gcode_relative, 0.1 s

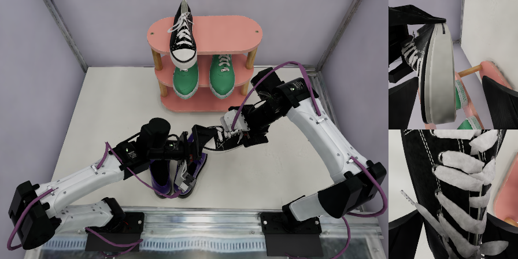R 233 -129 244, -1 55 -84, 91 35 21, 73. L 199 -15 259, 13 -93 -35, 1 35 -94, 89. Camera -165 7 947, 51 2 -86, 1 -100 -2

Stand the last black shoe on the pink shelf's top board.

T1 G91 G1 X0.0 Y0.5 Z-0.2 A0.0 B0.0 C0.0 S32.5
T2 G91 G1 X-0.4 Y-0.8 Z-0.2 A0.0 B0.0 C0.0 S49.1
